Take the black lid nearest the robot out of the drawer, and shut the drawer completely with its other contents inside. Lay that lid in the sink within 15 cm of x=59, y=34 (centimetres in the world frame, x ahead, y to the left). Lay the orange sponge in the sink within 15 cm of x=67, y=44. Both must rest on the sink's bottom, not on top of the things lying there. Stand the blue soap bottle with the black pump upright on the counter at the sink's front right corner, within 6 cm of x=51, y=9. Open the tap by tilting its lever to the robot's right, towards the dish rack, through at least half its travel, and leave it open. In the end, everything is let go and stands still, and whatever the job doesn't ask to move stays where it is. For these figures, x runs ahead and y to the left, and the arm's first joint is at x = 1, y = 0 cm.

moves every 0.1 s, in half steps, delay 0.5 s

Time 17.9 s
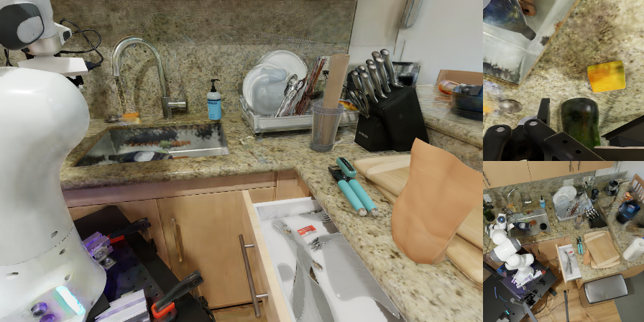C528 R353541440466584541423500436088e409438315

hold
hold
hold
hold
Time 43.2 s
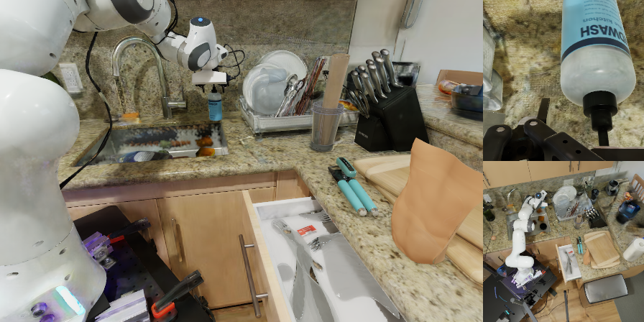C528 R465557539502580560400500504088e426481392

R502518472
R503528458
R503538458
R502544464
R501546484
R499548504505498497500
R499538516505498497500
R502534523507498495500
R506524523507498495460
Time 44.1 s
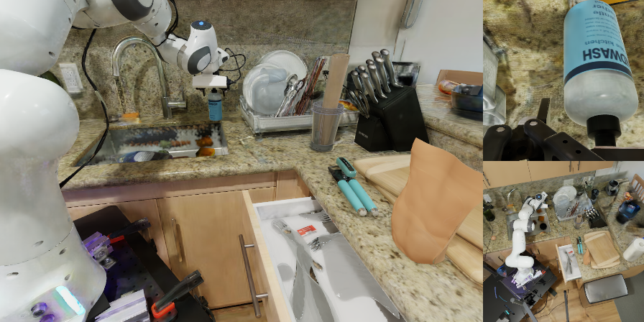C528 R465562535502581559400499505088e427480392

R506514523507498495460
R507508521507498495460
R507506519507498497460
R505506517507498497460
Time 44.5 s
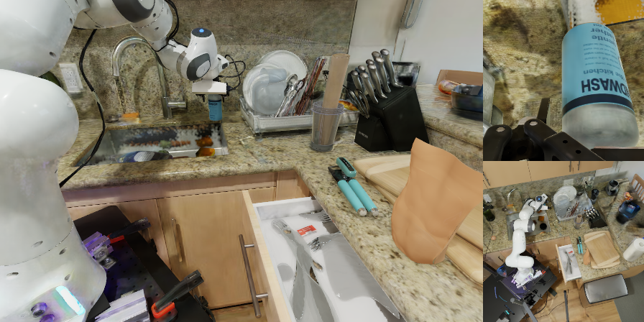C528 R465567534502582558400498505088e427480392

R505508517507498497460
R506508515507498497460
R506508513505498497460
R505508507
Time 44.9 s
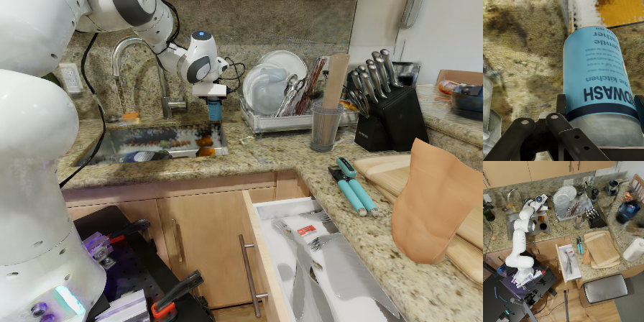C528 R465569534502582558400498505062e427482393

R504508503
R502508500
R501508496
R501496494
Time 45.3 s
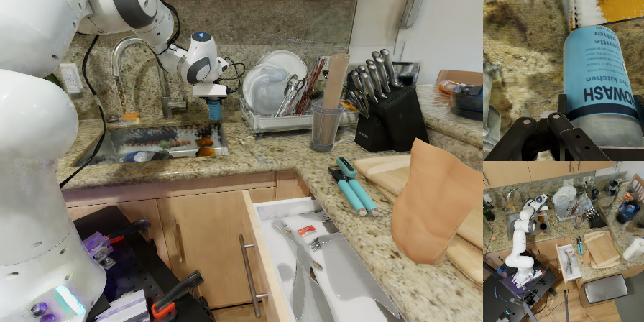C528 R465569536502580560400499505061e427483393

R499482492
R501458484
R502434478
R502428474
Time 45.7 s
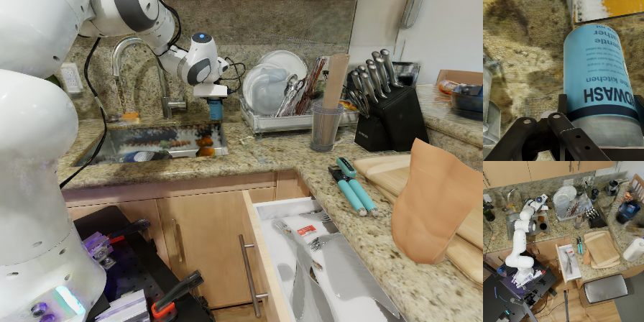C528 R465569537503579561400500504061e428484394

R501422470
R497434467
R493450467494498501490
R493462468494498501490
R493466470494498501490
R494468473494498501490
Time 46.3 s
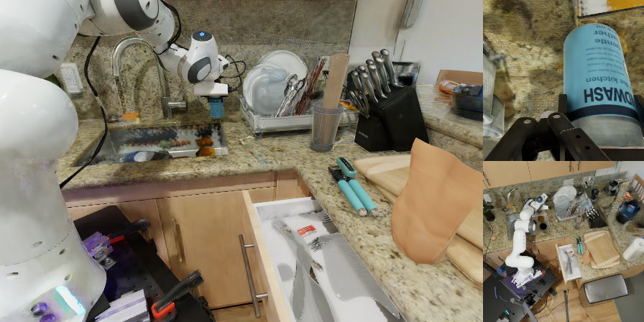C528 R466566538503579562400500505061e428483393

R494466473
R494464477
R497466481
R496474487
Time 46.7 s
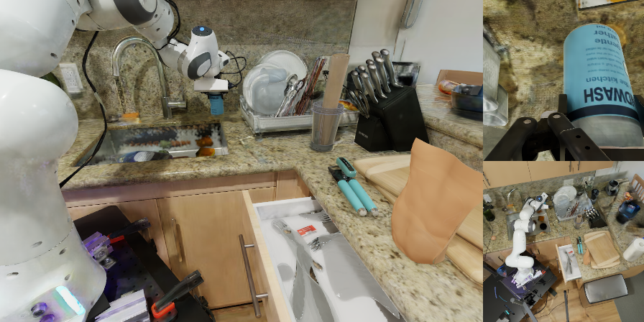C528 R467563537503578562400500505061e428481392

R497486493
hold
R499506504
R501508506
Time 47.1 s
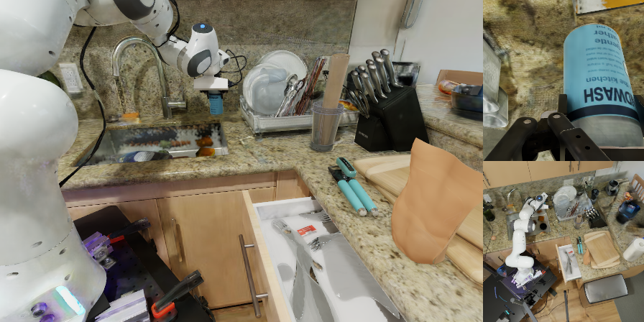C528 R466561535502580560400499504061e428478391

R503504509
R504502511
R504500511
R504500511
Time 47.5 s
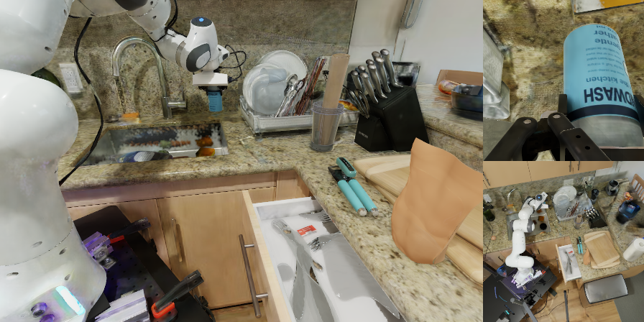C528 R466558533502580560400500503061e427475389

R502500511
R502500511
R502500511
R503500509
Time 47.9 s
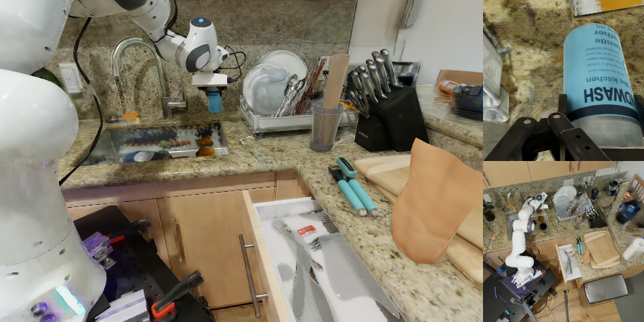C528 R465559532502581559400500503061e427475389

R503502507
R503500505
hold
hold
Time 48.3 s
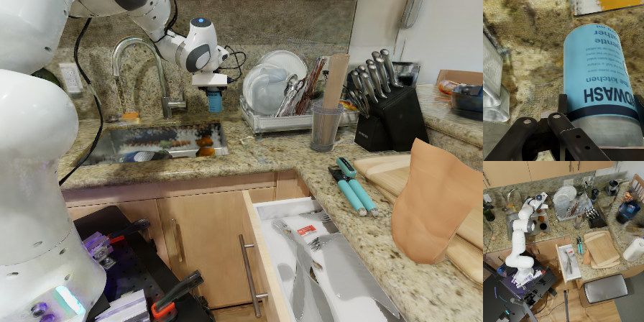C528 R466559533502580559400500504061e427475389

hold
hold
hold
hold
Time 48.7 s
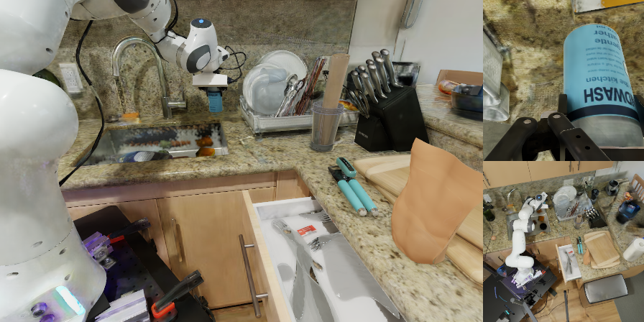C528 R466559533502580560400500504060e427476390

R502498490500502500490
R505498483
R513494456498506502490
R519490430496508501490
R527482393493512503490
R530474365493514505490
R528470340493516505490
R526468324493518507490
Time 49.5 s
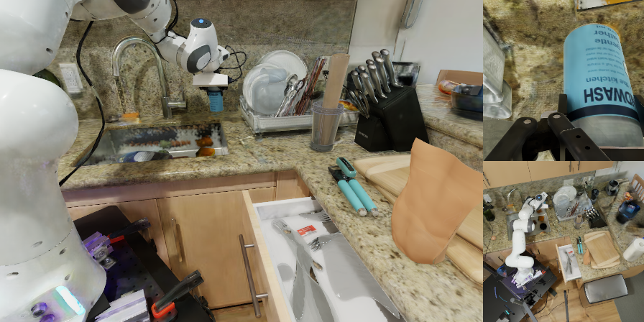C528 R467558534503580560400500505060e427476389

R520472313493518507490
R515474306492520509490
R512478299495520507490
R508480297497522508490
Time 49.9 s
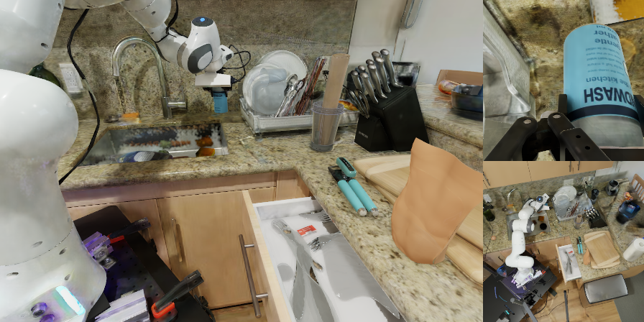C528 R473557525508580559401502511060e427470385

R505482294499522506490
R500484295499522506490
R496488297501522506490
R492490298501522504490
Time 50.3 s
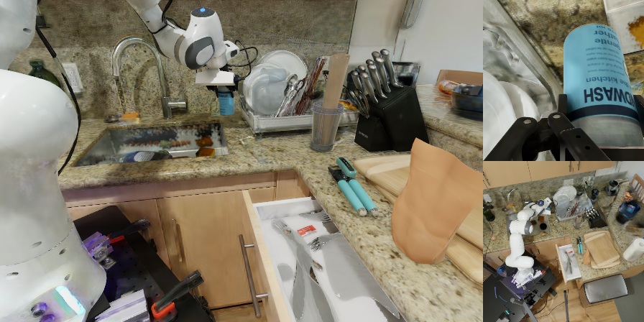C528 R481554504513582556402502521060e426457373

R486492307502522502490
R483494317504520503490
R478496334504518503490
R478498349506516501490
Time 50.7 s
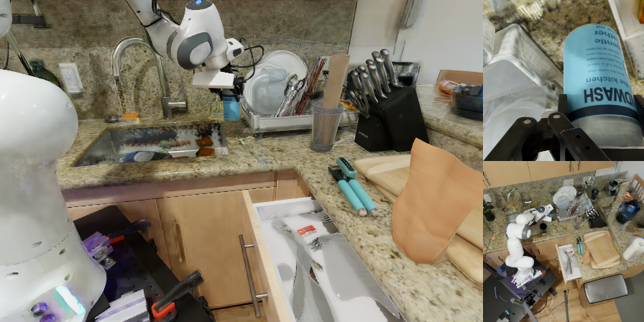C528 R487552479519582553406501533060e425447358

R479496367506514499490
R478496383506512499490
R480508400504510499490
R482520412504510499490
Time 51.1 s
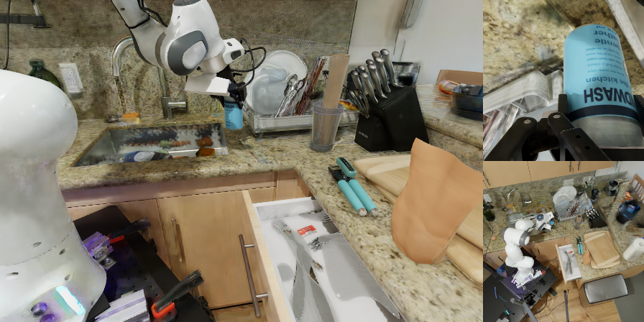C528 R490553454526582551411501545060e423441342

R484538433502506498490
R486554451
R487558470
R491562482
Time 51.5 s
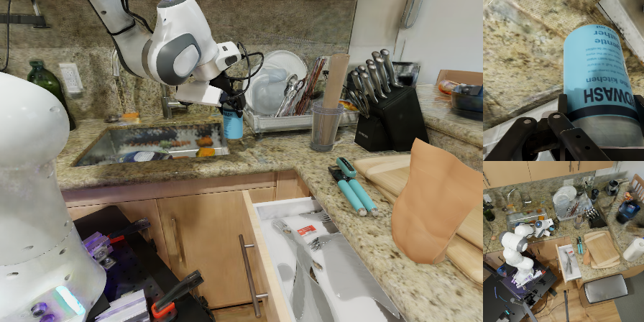C528 R489554437530581550415500552060e421439331

R493552491
R497544493
R499532496
R499524496
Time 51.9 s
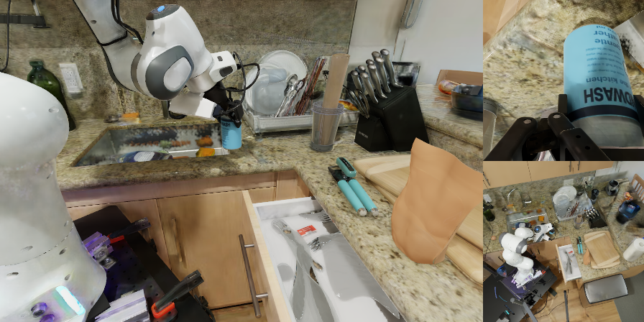C528 R488560428533580550417500555060e421439329

R500514498
R500506498
R501504496500500498528
R501504496500500498528
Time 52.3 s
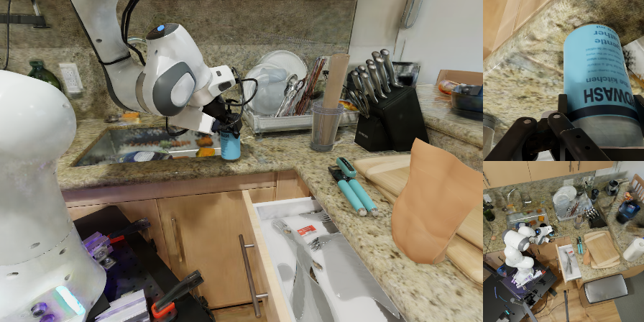C528 R487567427532580550417500555060e425440335

R501504496498500500528
R499508492498502500519
R500510490496502501510
R500510490
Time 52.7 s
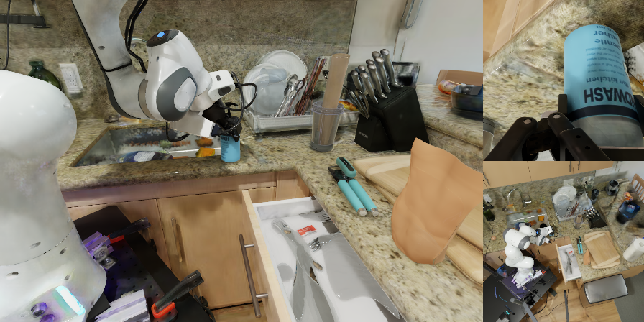C528 R487569427533580550417499555060e426440338

R497508491
R497506491
R497504493
R497502495
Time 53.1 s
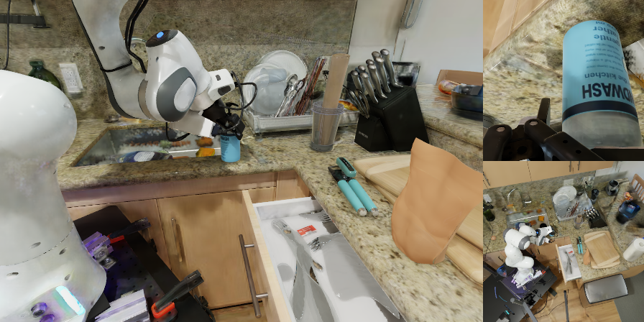C528 R487568428533579551417499555088e426440338

R497500495
R496498497
R496498499
R498496500
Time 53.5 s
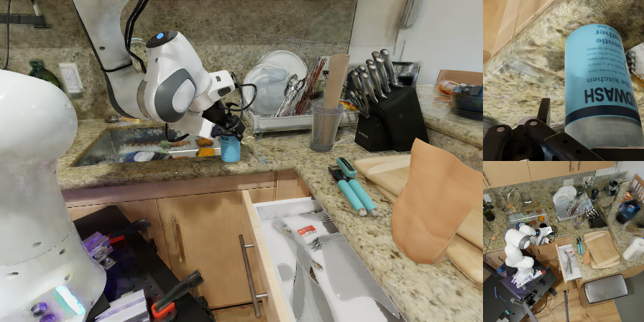C528 R488569427534580550417500556088e426441339

R498496500
R498496500
R498496500
R498496500
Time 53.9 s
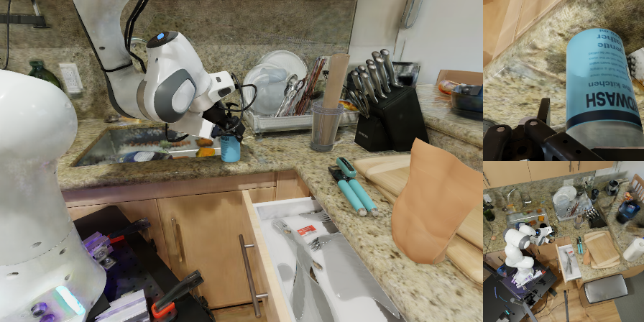C528 R488570427533580549417500556088e426441339

hold
hold
hold
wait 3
R497498493
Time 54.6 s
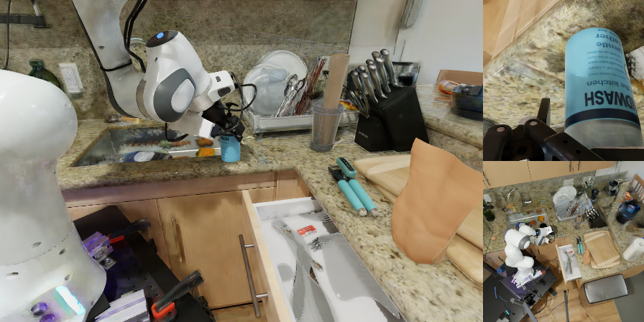C528 R487570427533580550417500556088e426440338

R492496487
R480490471498500502500
R471484455495500503500
R466480448495498503500
R463476443495498503500
R472480445495500503500
R480484446495502503500
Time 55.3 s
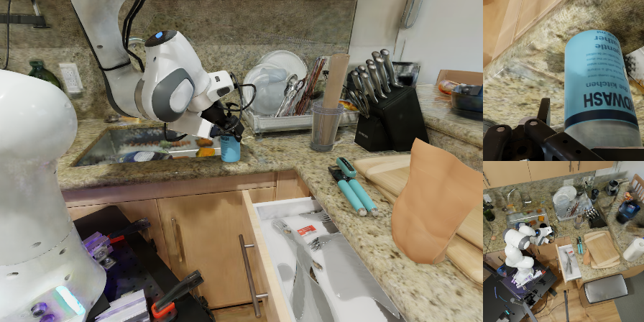C528 R487570426533580549417500556088e425440337

R502500439493506507460
R519512430490510511460
R535530406485518516460
R546540390481524519460
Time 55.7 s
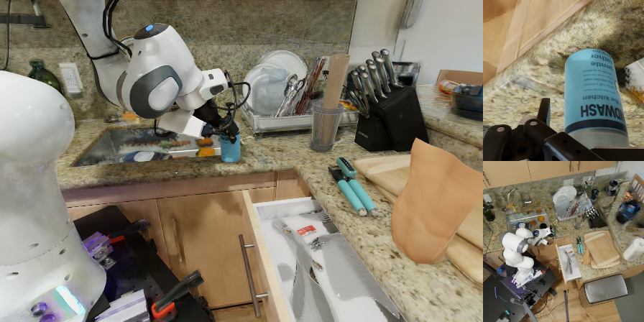C528 R483569420532582547417500556088e422439330

R548546376480530523460
R548550368480534525460
R541554361479538527460
R535556356477542527468
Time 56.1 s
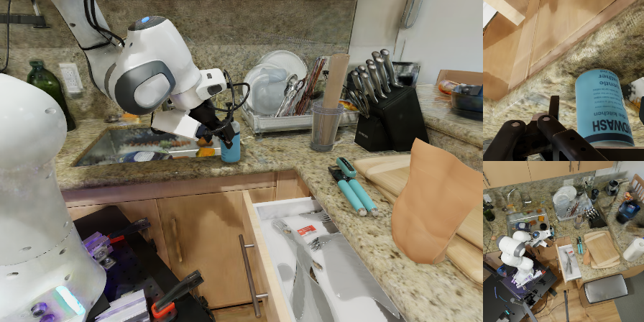C528 R482569410529586542419499559068e417438322

R526558350477546527479
R518562347477550529489
R504564349479554529500
R495566351481556529500
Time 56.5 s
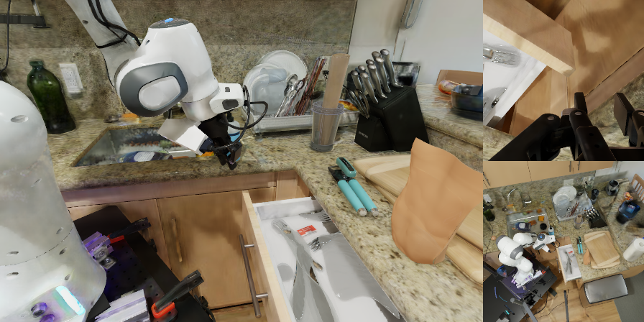C528 R489576390523593528429496571026e415438320

R487560368482554525500
R482556384484550522500
R484550412487540518500
R486548433490532515500
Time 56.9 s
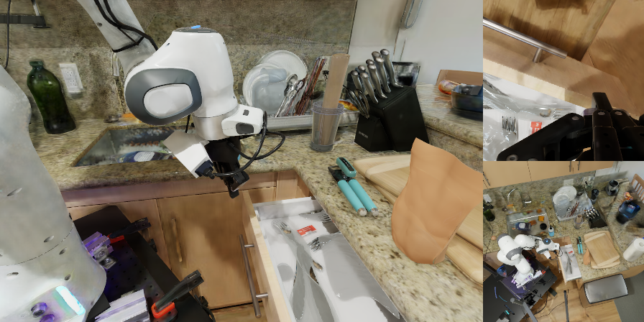C528 R492584366513598513447496585000e414438321

R495560457492524511500
R503574470492518511500
R513588484494512509500
R522598489495510507500
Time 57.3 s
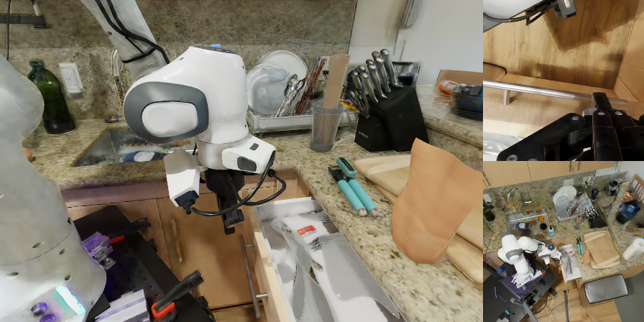C528 R489592345501600503470498595000e418438323

R527596494495508505500
R529592499497506506500
R526574500
R526558502
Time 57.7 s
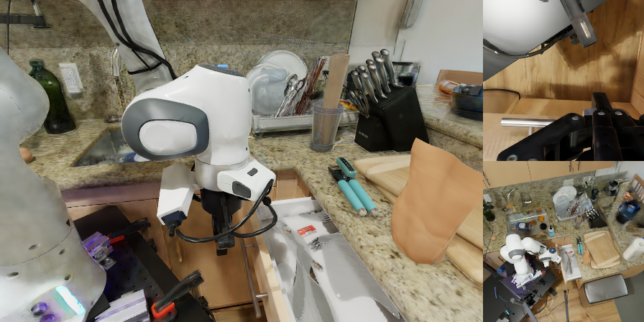C528 R485598338495600500480499598000e425439324

R522540502
R520528501
R518520503
R518516503
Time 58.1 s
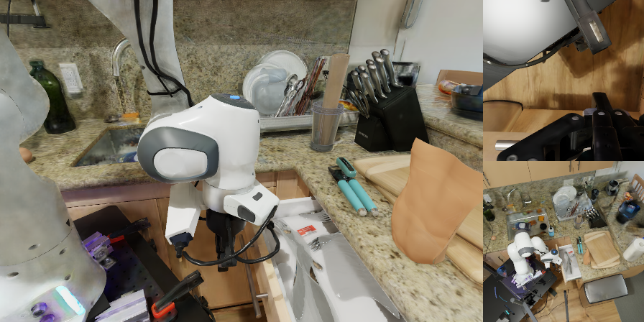C528 R486608337491600498483500598000e440443329

R516514503
R516514501
R512514500
R508512499
